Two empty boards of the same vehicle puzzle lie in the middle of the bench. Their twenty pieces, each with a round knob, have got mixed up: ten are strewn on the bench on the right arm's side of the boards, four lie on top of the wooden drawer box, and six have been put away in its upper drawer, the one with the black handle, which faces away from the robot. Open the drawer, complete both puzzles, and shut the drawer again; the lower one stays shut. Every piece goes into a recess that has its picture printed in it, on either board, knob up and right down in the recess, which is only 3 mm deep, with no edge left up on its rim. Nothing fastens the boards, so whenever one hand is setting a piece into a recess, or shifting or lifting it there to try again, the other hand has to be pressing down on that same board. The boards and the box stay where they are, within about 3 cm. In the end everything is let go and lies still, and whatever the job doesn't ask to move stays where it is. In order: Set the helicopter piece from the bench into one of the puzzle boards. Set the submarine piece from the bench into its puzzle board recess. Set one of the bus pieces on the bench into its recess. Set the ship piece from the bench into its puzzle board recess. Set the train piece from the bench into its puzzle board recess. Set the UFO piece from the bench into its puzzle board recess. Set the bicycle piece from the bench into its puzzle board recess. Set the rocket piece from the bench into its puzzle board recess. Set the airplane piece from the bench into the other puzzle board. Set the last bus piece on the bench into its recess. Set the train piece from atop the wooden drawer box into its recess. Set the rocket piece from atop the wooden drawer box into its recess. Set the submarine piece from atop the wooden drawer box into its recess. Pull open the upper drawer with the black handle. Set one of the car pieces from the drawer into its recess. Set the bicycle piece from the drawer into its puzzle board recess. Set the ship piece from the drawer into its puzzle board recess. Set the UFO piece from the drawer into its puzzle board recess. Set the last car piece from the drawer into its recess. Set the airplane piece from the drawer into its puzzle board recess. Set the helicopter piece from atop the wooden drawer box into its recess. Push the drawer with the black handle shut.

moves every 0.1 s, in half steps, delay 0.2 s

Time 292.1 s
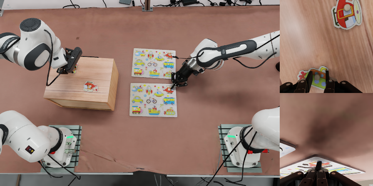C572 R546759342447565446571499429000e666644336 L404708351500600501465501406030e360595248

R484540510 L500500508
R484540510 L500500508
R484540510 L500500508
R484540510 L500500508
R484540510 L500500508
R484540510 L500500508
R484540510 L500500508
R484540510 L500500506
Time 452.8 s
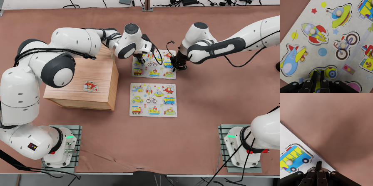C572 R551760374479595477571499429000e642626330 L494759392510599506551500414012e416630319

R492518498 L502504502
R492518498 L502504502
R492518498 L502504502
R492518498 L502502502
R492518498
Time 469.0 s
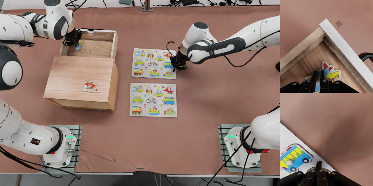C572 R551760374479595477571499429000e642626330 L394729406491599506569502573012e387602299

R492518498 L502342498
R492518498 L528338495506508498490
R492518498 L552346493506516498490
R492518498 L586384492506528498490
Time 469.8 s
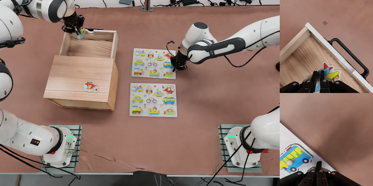C572 R551760374479595477571499429000e642626330 L411701406493599508578500563012e387598291

R492518498 L624484517502544502490
R492518498 L623484521502544502490
R492518498 L623482523502544502490
R492518498 L625482524504544502490
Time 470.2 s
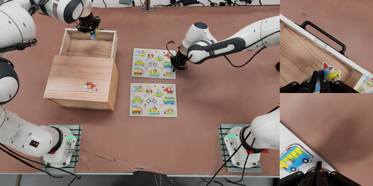C572 R551760374479595477571499429000e642626330 L432701406496599509589500546012e392600293

R492518498 L627480524504544502490
R492518498 L627480524504544502490
R492518498 L627478526504544502490
R492518498 L627478528506544502490
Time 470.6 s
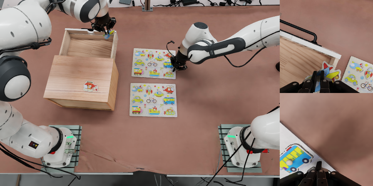C572 R551760374479595477571499429000e642626330 L450701406498600509596499529012e397603298

R492518498 L627478530506544502490
R492518498 L627482530506544504490
R492518498 L627484532506544504490
R492518498 L617510533508544506490
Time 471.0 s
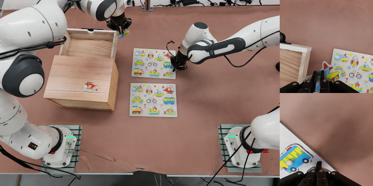C572 R551760374479595477571499429000e642626330 L474702407502600509600497507012e405610305

R492518498 L607536535510544506490
R492518498 L575570534510546506490
R492518498 L547594531510546504490
R492518498 L523606533510546502490
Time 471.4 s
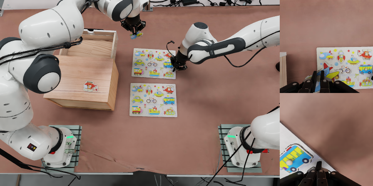C572 R551760374479595477571499429000e642626330 L489706407504600507599497489012e412618311

R492518498 L507610530512546502490
R492518498 L499608524512546502490
R492518498 L495608520512546500490
R492518498 L496596514510544500490
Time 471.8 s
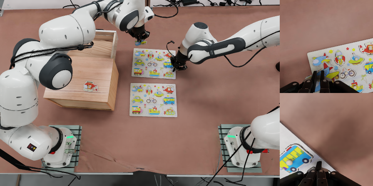C572 R551760374479595477571499429000e642626330 L494729409505600506594497467012e416628317

R492518498 L496586512510540500490
R492518498 L496568512510536500490
R492518498 L498554512512532500490
R492518498 L498536512512528502490
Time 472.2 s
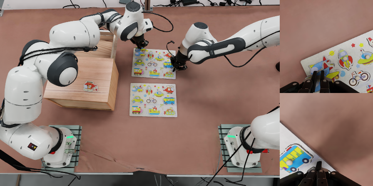C572 R551760374479595477571499429000e642626330 L494748410507600505588496452012e417636322

R492518498 L498524512512524502490
R492518498 L500510512510520502490
R492518498 L500500514510516500490
R492518498 L500492516510512500490
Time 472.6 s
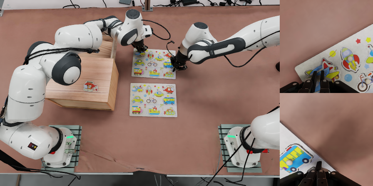C572 R551760374479595477571499429000e642626330 L494756409508600505583496445012e417640324

R492518498 L499488518512512500490
R492518498 L499484518512510500490
R492518498 L500482516510510502490
R492518498 L500480514510510502490
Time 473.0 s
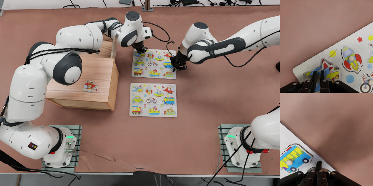C572 R551760374479595477571499429000e642626330 L494758409508600505583496444012e417641325

R492518498 L500478514510510502490
R492518498 L500478516510510502490
R492518498 L500478516510510502490
R492518498 L500478516510510502490
R492518498 L500478516510510502490
R492518498 L500478516510510502490
R492518498 L500480512508508500490
R492518498 L500482508506506500490
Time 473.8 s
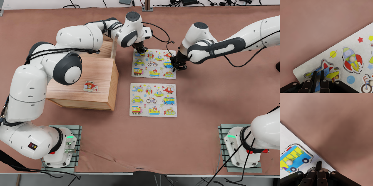C572 R551760374479595477571499429000e642626330 L494758410508600506582498443012e417641325

R492520498 L496486502
R492520498 L496486500
R492520498 L494488498
R492520498 L494488498
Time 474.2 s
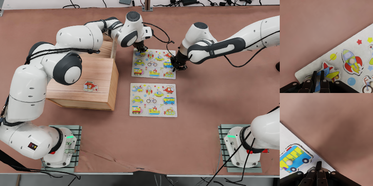C572 R551760374479595477571499429000e642626330 L494757411508599508581498441012e417641325

R492520498 L494488498
R492520498 L494488498
R492520498 L494488498
R492520498 L494488498
R492520498 L494492496
R492520498 L494496494
R492520498 L494500492
R492520498 L494502490
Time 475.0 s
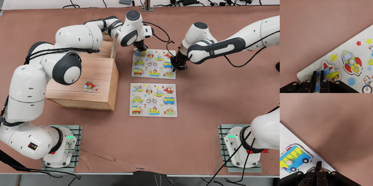C572 R551760374479595477571499429000e642626330 L494755412508599509580499440012e417640325

R492520498 L494502490
R492520498 L494502490
R492520498 L494502490
R492520498 L494502492
R492520498 L494502492
R492520498 L496500494
R492520498 L496498496
R492520498 L496498498
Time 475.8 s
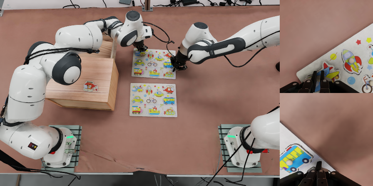C572 R551760374479595477571499429000e642626330 L494756412508599509580499440012e417640324

R492520498
R492520498
R492520498
R492520498
R492520498
R492520498
R492520498
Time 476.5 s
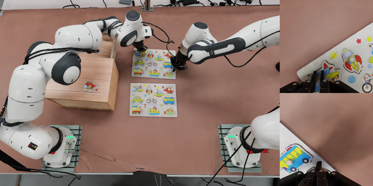C572 R551760374479595477571499429000e642626330 L493756411508599509580499440012e417640324

R492520498 L500504500502500502490
R492520498 L500510500
R492520498 L500512500
R492520498 L502514500
R492520498 L502512502
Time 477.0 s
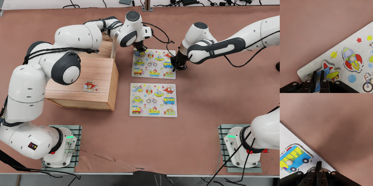C572 R551760374479595477571499429000e642626330 L493756411507599509580500440012e417639324

R492520498 L504512504
R492520498 L504510504
R492520498 L504510506
R492520498 L504510506
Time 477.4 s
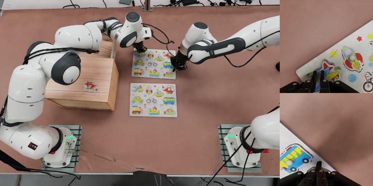C572 R551760374479595477571499429000e642626330 L493757410507599509580500439012e417640324

R492520498 L504512506
R492520498 L504512506
R492520498 L504512506
R492520498 L504512506
R492520498 L504512506
R492520498 L504512506
R492520498 L504512506
R492520498 L504512506
R492520498 L506510506
R492520498 L506506506
R492520498 L506508506
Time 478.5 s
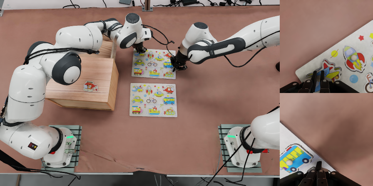C572 R551760374479595477571499429000e642626330 L493759410507599509580500439012e417640324

R492520498 L506508506
R492520498 L506510506
R492520498 L506510506
R492520498 L506510506
R492520498 L506510506
R492520498 L506510506
R492520498 L506510506
R492520498 L506508506
R492520498 L506508504
R492520498 L506508504
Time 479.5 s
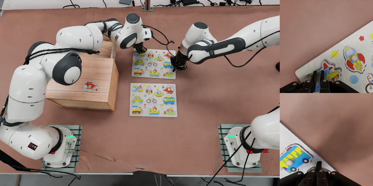C572 R551760374479595477571499429000e642626330 L493759410507599509580500440012e417640324

R492520498 L508508506
R492520498 L510508506
R492520498 L510506506
R492522498 L510504506
R492522498 L510508506
R492522498 L510506508
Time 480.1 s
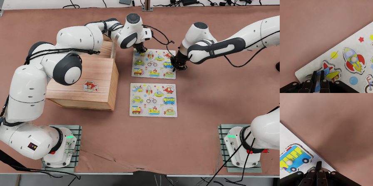C572 R551760374479595477571499429000e642626330 L493759411507599510580500440012e418641324

R492522498 L508502506
R492522498 L506502504
R492522498 L504502502
R492522498 L504500502
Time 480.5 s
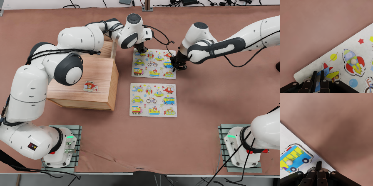C572 R551760374479595477571499429000e642626330 L494759411507599510580500440012e418642325

R492520498 L504500502
R492520498 L504500502
R492520498 L504500502
R492520498 L504500502
R492520498 L500500500
R492520498
R492520498
R492522498
